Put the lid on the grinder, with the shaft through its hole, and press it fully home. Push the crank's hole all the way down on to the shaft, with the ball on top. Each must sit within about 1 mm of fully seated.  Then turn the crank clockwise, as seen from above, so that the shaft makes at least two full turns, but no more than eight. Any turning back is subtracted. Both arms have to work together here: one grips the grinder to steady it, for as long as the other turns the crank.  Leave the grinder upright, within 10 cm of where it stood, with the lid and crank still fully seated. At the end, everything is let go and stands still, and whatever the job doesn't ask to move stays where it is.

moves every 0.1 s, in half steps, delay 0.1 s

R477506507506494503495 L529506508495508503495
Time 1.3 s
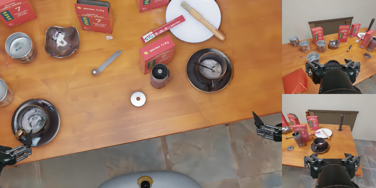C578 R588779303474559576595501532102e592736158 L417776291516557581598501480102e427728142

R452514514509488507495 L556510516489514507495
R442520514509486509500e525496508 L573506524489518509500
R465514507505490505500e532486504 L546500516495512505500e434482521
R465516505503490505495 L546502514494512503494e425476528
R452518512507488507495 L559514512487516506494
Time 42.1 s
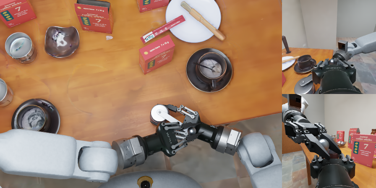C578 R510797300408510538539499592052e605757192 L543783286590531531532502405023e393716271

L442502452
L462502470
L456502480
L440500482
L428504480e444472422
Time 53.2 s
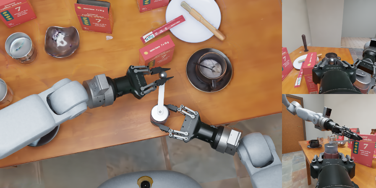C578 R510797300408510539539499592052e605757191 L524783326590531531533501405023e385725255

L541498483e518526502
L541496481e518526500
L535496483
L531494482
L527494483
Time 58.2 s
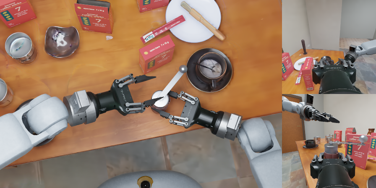C578 R511797310408511538538499592052e604761200 L515767312590531531532501405056e374715240

hold
hold
hold
R500500502500502500519
R500500502500502500519
R500498502500500500516
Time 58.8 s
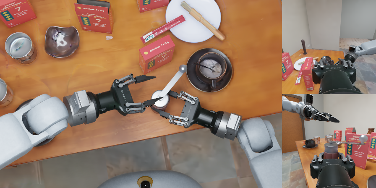C578 R511799310409512539539500592059e604761200 L515767312590531531532501405056e374715240

R495486503502500502505
R497488504
R498492502
R500496502
R526492489
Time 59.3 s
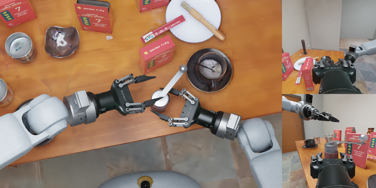C578 R511798311409512539539500592069e604760199 L515767312590531531532501405056e374715240

R545490480
R551496479
R530498488
R523498491
R524496489
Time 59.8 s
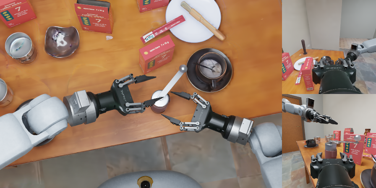C578 R519796307409511539539500592069e608757196 L515767312590531531532501405056e374715240

R526498489
R521498491
R517498494
R515498494
R513498496
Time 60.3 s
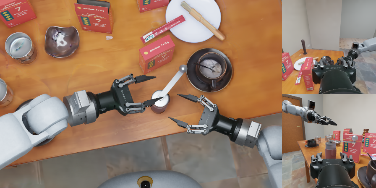C578 R523796305409511539539500592069e611754194 L515767312590531531532501405056e374715240

R513498496
R513498496
R513498496
R506500497
hold
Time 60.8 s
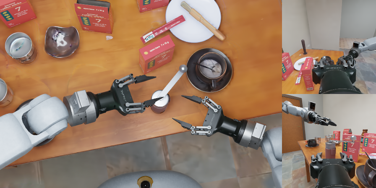C578 R526795304409511539539500592069e612753193 L515767312590531531532501405056e374715240

hold
hold
hold
hold
hold
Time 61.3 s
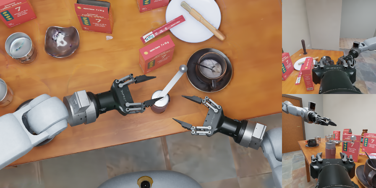C578 R526795304409511539539500592069e612753193 L515767312590531531532501405056e374715240

hold
hold
hold
hold
hold
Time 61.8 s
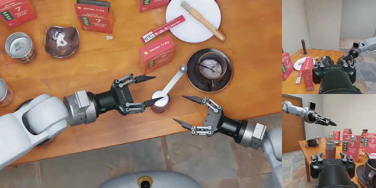C578 R526795304409511539539500592069e612753193 L515767312590531531532501405056e374715240

hold
hold
hold
hold
hold
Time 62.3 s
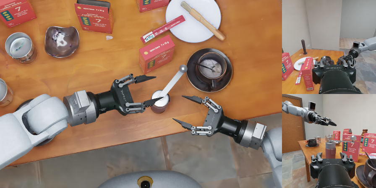C578 R526795304409511539539500592069e612753193 L515767312590531531532501405056e374715240

done
